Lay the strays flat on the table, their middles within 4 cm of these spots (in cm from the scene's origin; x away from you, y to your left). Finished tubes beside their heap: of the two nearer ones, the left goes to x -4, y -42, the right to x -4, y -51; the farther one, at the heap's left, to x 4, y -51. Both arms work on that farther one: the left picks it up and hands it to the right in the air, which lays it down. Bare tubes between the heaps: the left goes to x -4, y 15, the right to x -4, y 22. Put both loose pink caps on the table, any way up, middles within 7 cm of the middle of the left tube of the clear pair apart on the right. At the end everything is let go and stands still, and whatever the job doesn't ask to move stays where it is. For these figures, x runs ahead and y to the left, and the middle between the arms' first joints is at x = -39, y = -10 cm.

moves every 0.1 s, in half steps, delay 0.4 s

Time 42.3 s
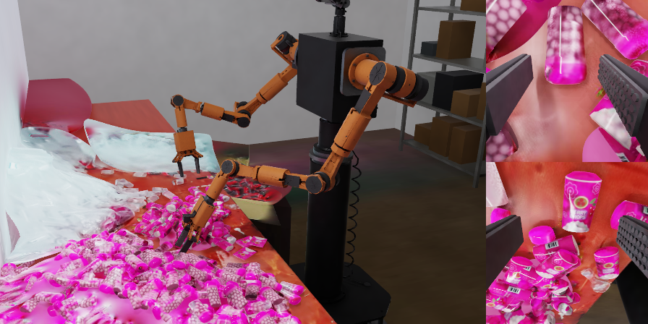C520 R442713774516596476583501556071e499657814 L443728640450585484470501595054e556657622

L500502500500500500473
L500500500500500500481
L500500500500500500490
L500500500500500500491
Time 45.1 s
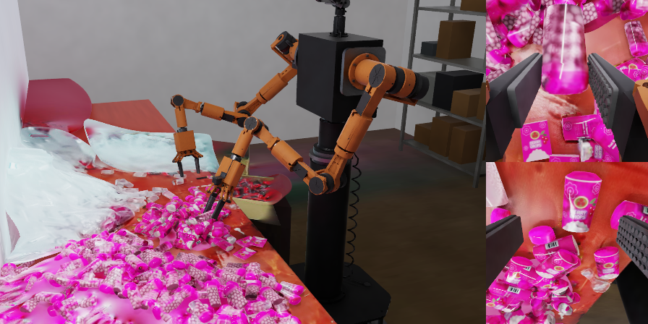C520 R442713774516596476583501556071e499657814 L476697637459584465435500576036e568663626

L654558505501502497490e654520481
L626538507e625506485
L577520505502502499490e576500489
L529510502e531500495
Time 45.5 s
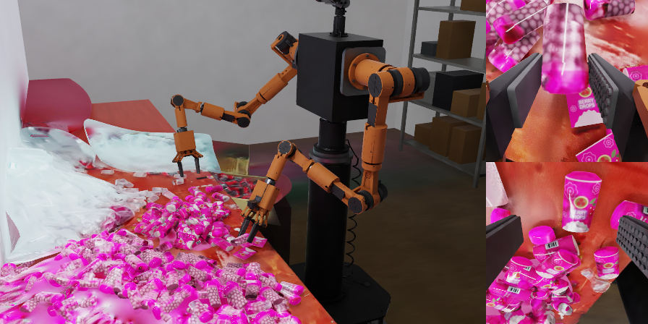C520 R442713774516596476583501556071e499657814 L508716634459584464435500576036e597674621

L506502499
hold
hold
hold
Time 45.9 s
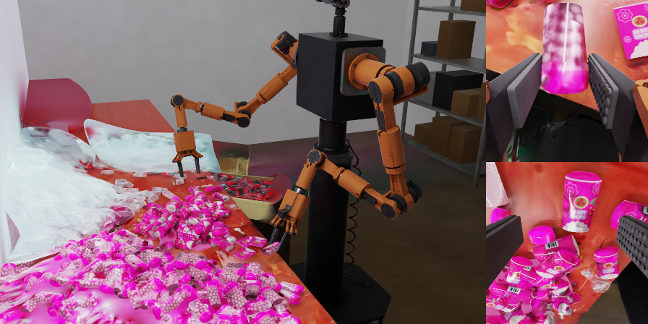C520 R442713774516596476583501556071e499657814 L525722635459585466436500577036e617675619

L496510495
L491520489501500497490
L488524488e520500528
L487522491e531500543
L491524495
L491522491
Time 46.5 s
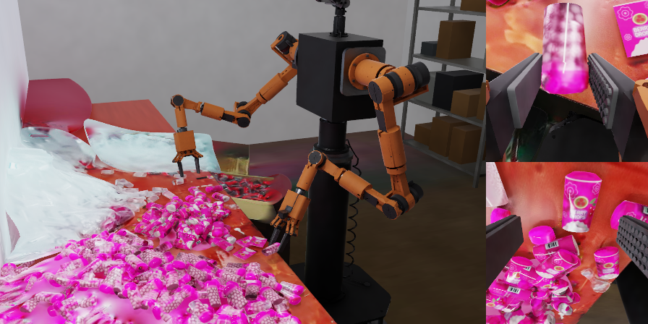C520 R442713774516596476583501556071e499657814 L525724635460585466436500577036e618675620

L492516493e515498524
L494512496e520498535
L500506500501498502516
L501500502500500500516
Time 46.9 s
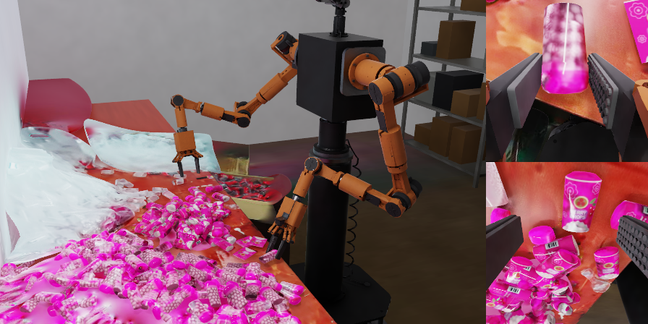C520 R442713774516596476583501556071e499657814 L522728633460585467436500577036e621675624

L500500500500500500513
hold
hold
hold
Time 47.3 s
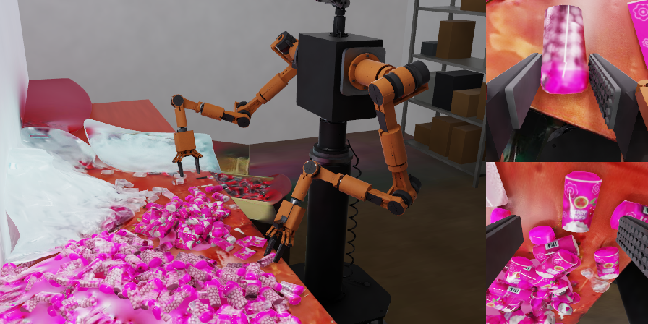C520 R442713774516596476583501556071e499657814 L521730632459585466436500577043e623675626

hold
L513472509
L525446522
L501430522503510501523e505498540
L473418512503520503523e485500529
L450418512504520505517
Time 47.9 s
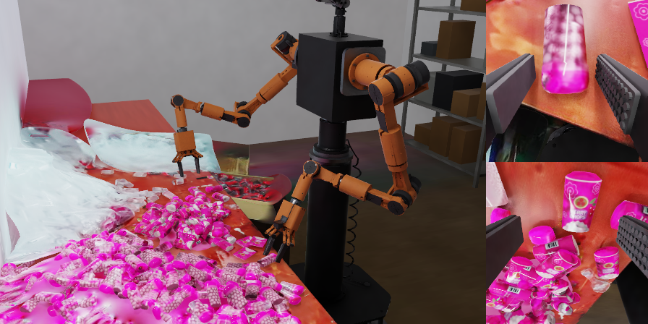C520 R442713774516596476583501556071e499657814 L522729632459585466436500577050e623675627

L436422514503520503500
L458454508503512501500
L486486502
hold
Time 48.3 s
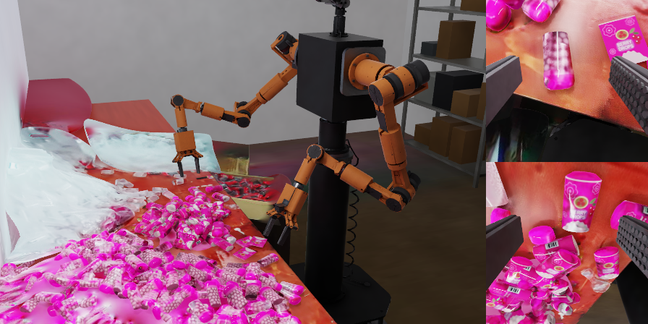C520 R442713774516596476583501556071e499657814 L520714635456585471444499583070e622675632

hold
hold
L493500503e494500496
L475504513501502502500e479500497
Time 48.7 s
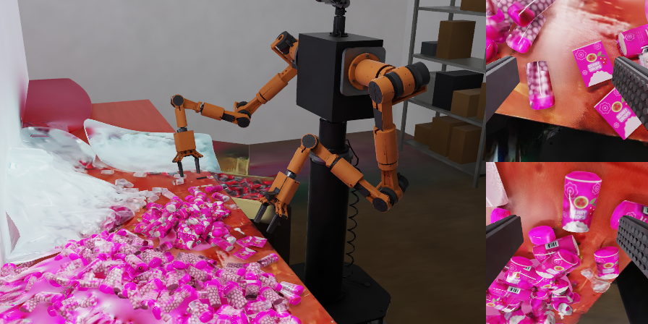C520 R442713774516596476583501556071e499657814 L513705637453585476450497587072e612675632

L451506527499504503500e461498496
L427508538497506503500e437496498
L408510544500508504500e421492496
L394512548500508504500e408486496
L388510549499508503500e397480496
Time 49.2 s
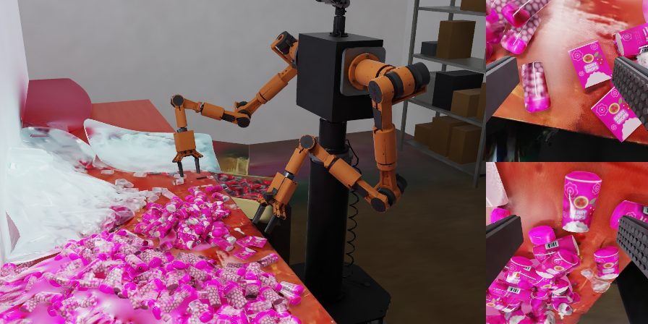C520 R442713774516596476583501556071e499657814 L509707639453585476451498587072e607675632

L386512545498506501500e391470497
L382508540e386462497
L385504532e389454498
L391502521e394448498
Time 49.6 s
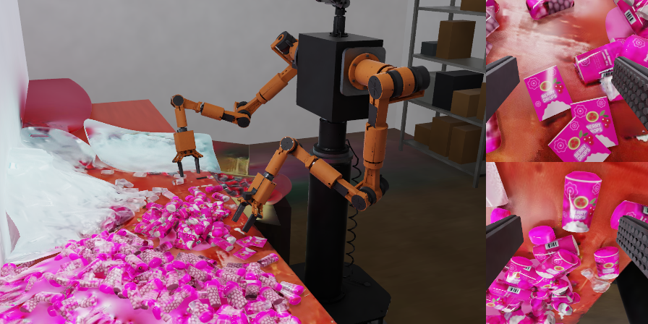C520 R442713774516596476583501556071e499657814 L488710650449583478457497590072e590672631

L397498514499498498500e399442500
L408492505501494497500e407438503
L423490500501492497500e422442502
L435490497501494497500e435446503
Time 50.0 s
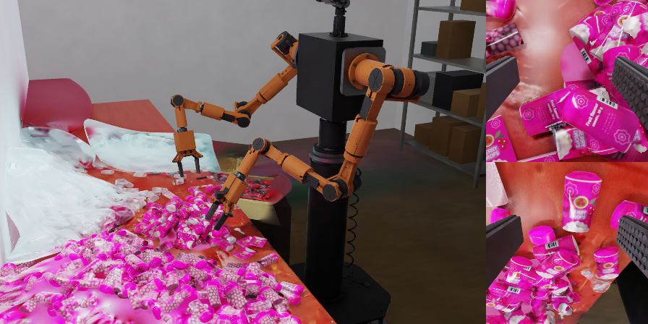C520 R442713774516596476583501556071e499657814 L467712656449583478457497590072e569665631

L445486494502494499500e448454502
L462488493502494499500e463466501
L480492496e480480500
L490496498e493492499
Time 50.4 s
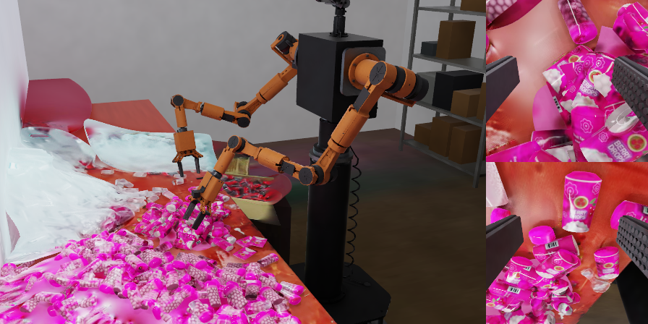C520 R442713774516596476583501556071e499657814 L448712657452584476453498588072e551653631

hold
hold
hold
hold
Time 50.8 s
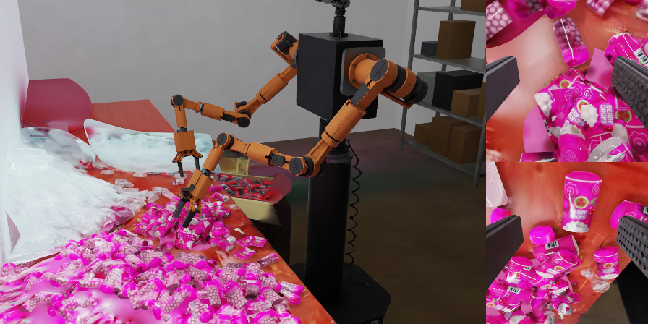C520 R442713774516596476583501556071e499657814 L442710656453585476451497587072e544646631

L493510499500500500496
L487520495
L484522494500502500500
L484520494
L485520496501502502500
L485522496
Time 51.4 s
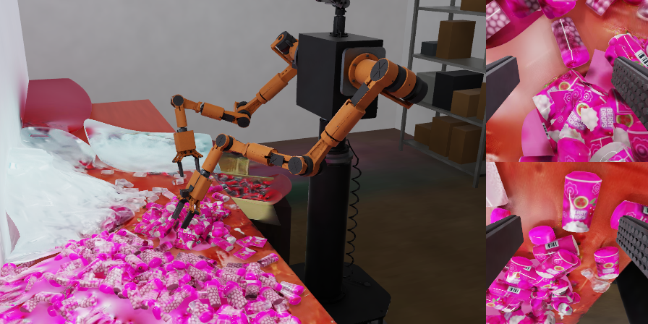C520 R442713774516596476583501556071e499657814 L440712655453585476451498587069e543646632

L489516496498502501500
L489514496
L484520494500502500500
L484522494
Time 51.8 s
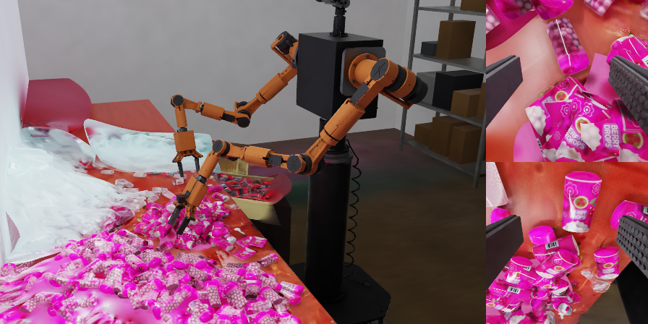C520 R442713774516596476583501556071e499657814 L437717654452585477452497588068e542644632

L487518495500502500500
L488516497
L488514497
L488512497500502500500
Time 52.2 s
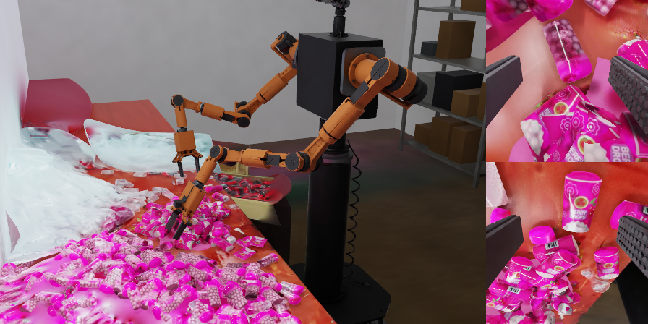C520 R442713774516596476583501556071e499657814 L434720653452584477453497588068e541643633

L490512498
L495508498
L495506498
L495508498
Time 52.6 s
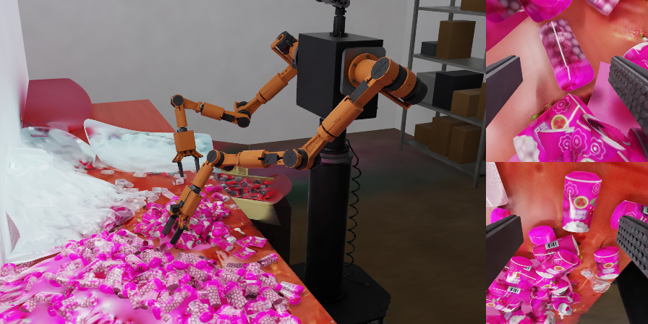C520 R442713774516596476583501556071e499657814 L432724652451584477454498589068e539641634

L495508498
L495508498
L495508498
L496506500
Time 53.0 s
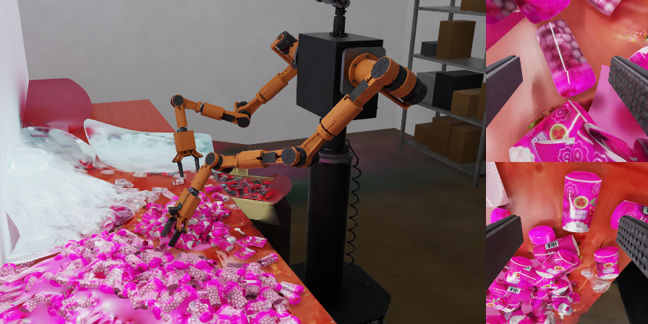C520 R442713774516596476583501556071e499657814 L430726652451585478455498589068e538639635

L496504500
L497504497
L497506497
L497506499
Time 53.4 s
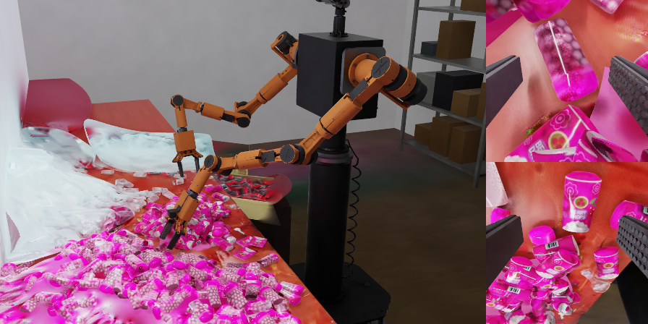C520 R442713774516596476583501556071e499657814 L429728651452585478455498589068e537638636

L497504499
L497502499
L497502499
L497504499
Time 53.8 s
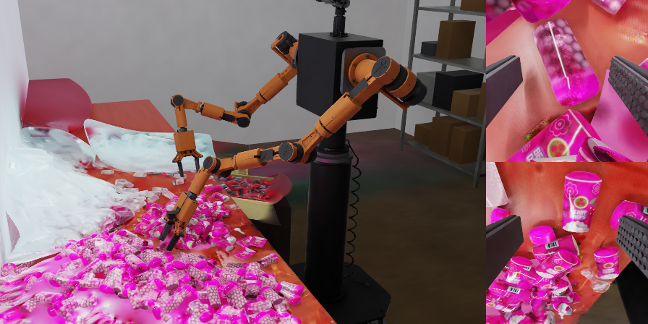C520 R442713774516596476583501556071e499657814 L429729650452585478454497589068e536636636

L497504499
L497502499
L497504499
L497504499
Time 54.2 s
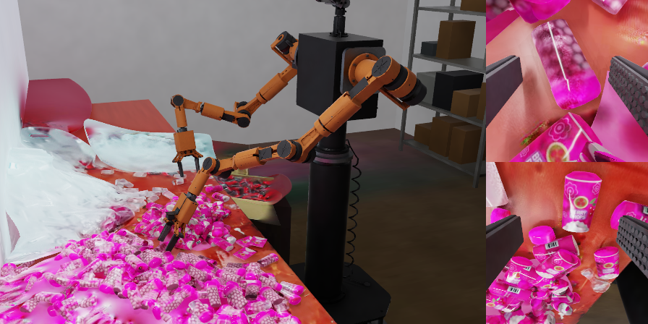C520 R442713774516596476583501556071e499657814 L428730650452585478454497589068e535635636

L497502499
L497504499e498498501
hold
L499500498500500500460
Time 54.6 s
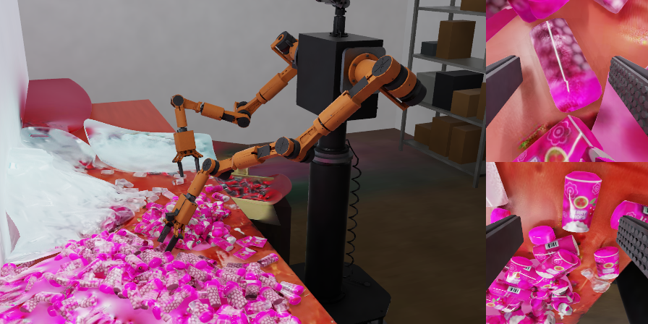C520 R442713774516596476583501556071e499657814 L428731650452585478454497589068e533632636

L499498498500500500460e505508498
L500500500500500500469
L500500500500500500489
L500500500500500500492
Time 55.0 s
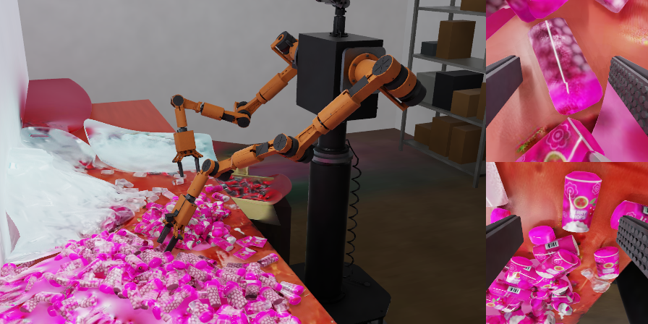C520 R442713774516596476583501556071e499657814 L427731650451585478454497589058e532631637

L500500500500500500492
L500500500500500500492
hold
hold
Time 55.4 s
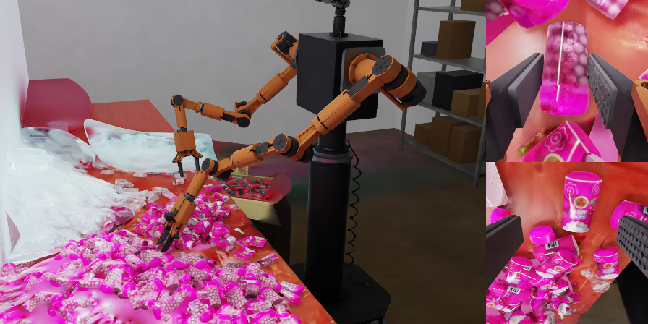C520 R442713774516596476583501556071e499657814 L427730650451584478455497589036e532631636

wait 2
L502468499
L503438501
L512424508502488499490
L524422504500474500490e511514515
L533424509500470500490e516518535
L540424521500472500490
L552426523500470500490
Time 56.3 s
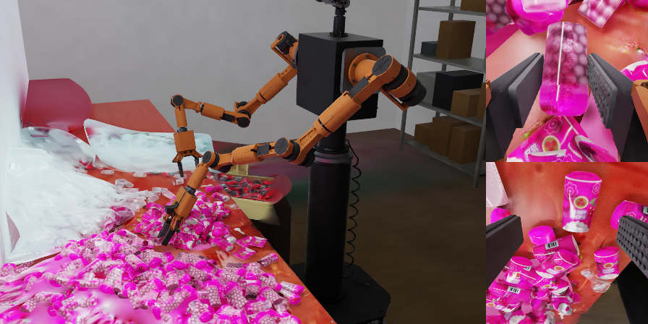C520 R442713774516596476583501556071e499657814 L429720650453585476451497587036e533633633

L558428526500470500490
L533460516500484500490
L505490502
hold
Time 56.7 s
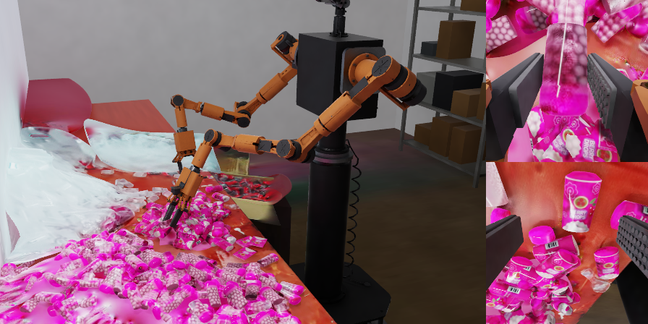C520 R442713774516596476583501556071e499657814 L437704654459585466432496573035e534633636

hold
hold
hold
L512506497500496500490e504506500
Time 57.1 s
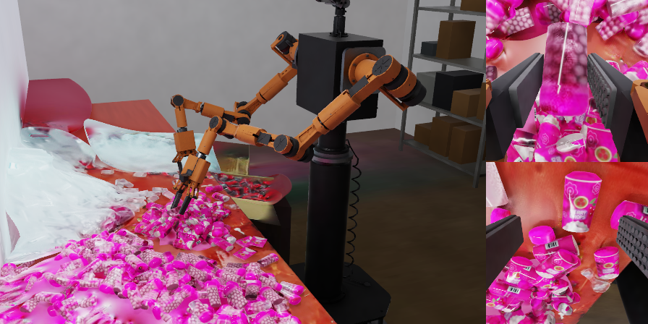C520 R442713774516596476583501556071e499657814 L441698657461585464427495569035e533632636

L540520486502486499490e520528495
L581538470505470498490e540554491
L618550451507454497490e560576486
L648556435506444495490e578590484
L675552425505436496490e596594485
L695546416501430497490e607592484
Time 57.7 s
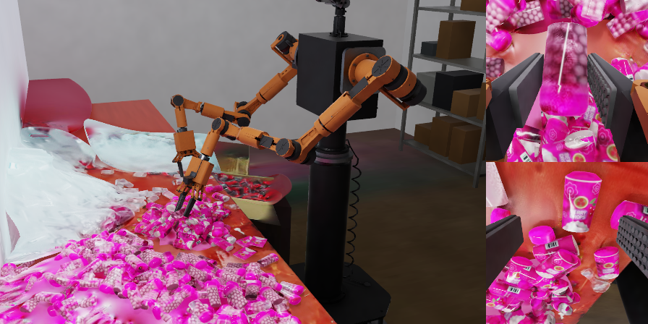C520 R442713774516596476583501556071e499657814 L450702654465585461420494559035e538638635

L701536415498428496490e611580487
L699524421496432495490e610568492
L676514438493442494490e597552496
L642506451491454495490e577536496
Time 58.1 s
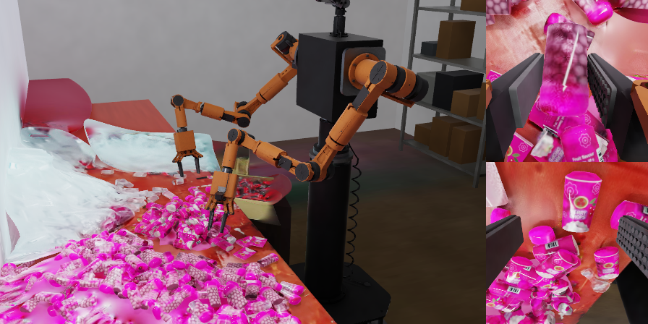C520 R442713774516596476583501556071e499657814 L480710641484587454403494522035e553653633

L586500472495472498490e548520498
L534500489497490499490e520508500
L505500498
hold
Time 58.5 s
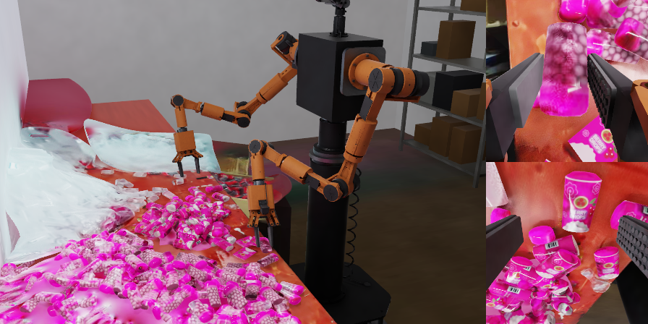C520 R442713774516596476583501556071e499657814 L522715624512585449404496471035e574667631

hold
hold
L502510495
L503520488
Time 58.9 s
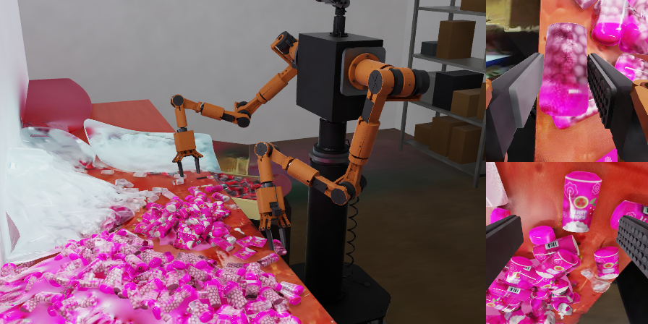C520 R442713774516596476583501556071e499657814 L526715622514585449406496467035e579669630

L504524485
L504524485
L504524485
L505524487
L505524487502498499490
L504518489
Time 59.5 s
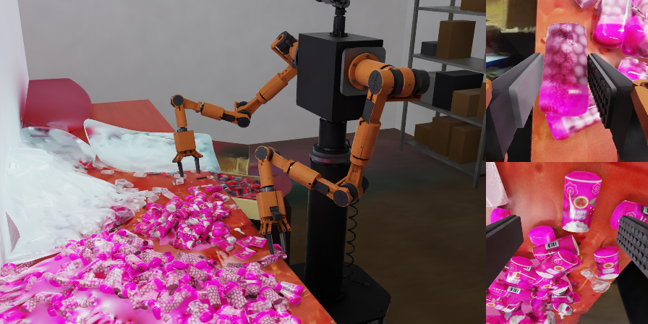C520 R442713774516596476583501556071e499657814 L526719620514585448406495467035e580670629

L504516489
L503522488
L504524485
L504522485
